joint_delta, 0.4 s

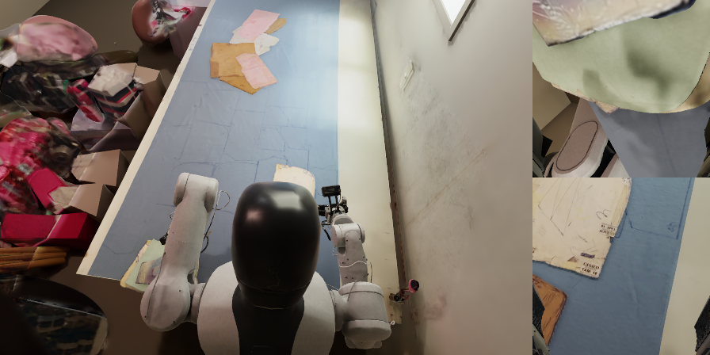R joints -89 -74 90 -127 -75 1 63, 462 -240 173, 83 12 -55, 17 -99 3, 120. L joints -27 -96 102 -102 -145 29 -21, 216 349 34, -47 23 -85, 76 -39 -53, 120. Camera -111 -5 1241, 54 3 -84, 4 -100 0

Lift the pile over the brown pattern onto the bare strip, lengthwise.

L459503503456495452513500
